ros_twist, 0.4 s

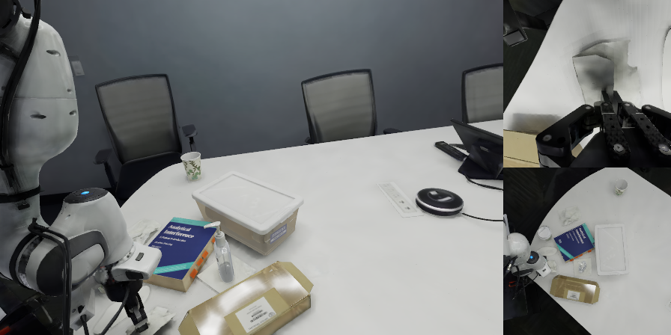R 323 -36 45, -1 -2 -100, 35 94 -2, 9. Camera 124 -536 636, 72 52 -45, 54 -84 -10

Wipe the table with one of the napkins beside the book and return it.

twist: {linear: {x: 0.094, y: -0.018, z: -0.016}, angular: {x: 0.01, y: 0.01, z: 0.00}}
gripper: {position: 0.000}
